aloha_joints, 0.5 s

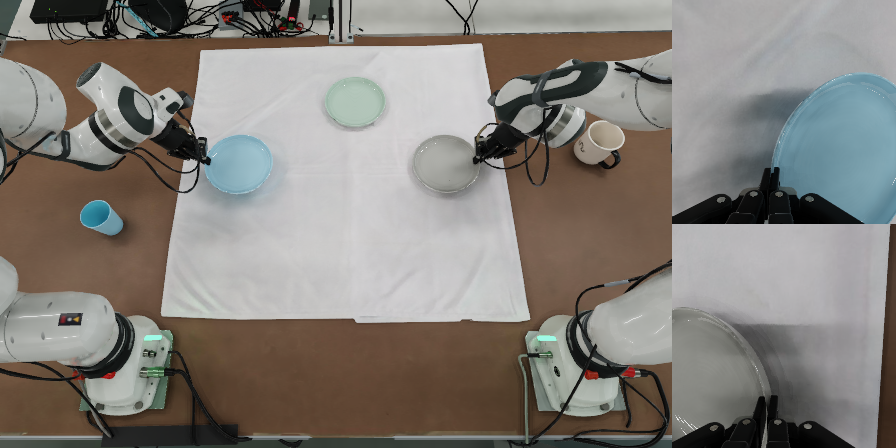R joints 7 19 5 -133 38 150 -20, 495 -369 40, -1 34 -94, 0 -94 -34, 7. L joints 2 14 -12 -137 -38 148 27, 484 386 70, -2 -39 -92, -7 -92 39, 3. Camera -93 11 1018, 38 2 -93, 0 -100 -2
[0.028, 0.252, -0.215, -2.390, -0.662, 2.577, 0.473, 0.04, 0.121, 0.327, 0.093, -2.330, 0.659, 2.617, -0.357, 0.08]

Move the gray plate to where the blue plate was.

[0.028, 0.252, -0.215, -2.390, -0.662, 2.577, 0.473, 0.00, 0.087, 0.224, 0.102, -2.361, 0.691, 2.531, -0.408, 0.00]
